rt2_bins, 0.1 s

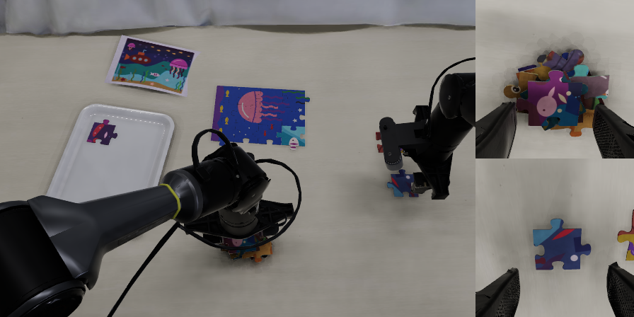R 354 -308 58, 0 -3 -100, 100 0 0, 63. L 238 -2 55, 2 -3 -100, 15 -99 3, 62. Camera 4 -1 754, 47 0 -88, 1 -100 0

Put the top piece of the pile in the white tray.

0 128 128 128 128 128 128 94 128 128 128 128 128 128 97
